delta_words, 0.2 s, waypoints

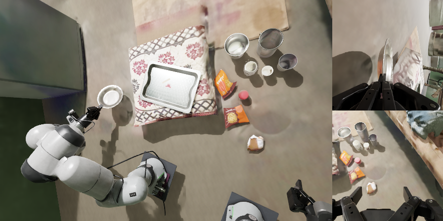R 216 627 -221, 16 89 43, 95 -2 -30, 88. L -835 943 32, 41 60 68, 28 -80 53, 2. Camera 961, -36 93 0, 93 36 0

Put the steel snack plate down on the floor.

L left 15 down 44 near 1 tipaway 2 cw 3 close 2
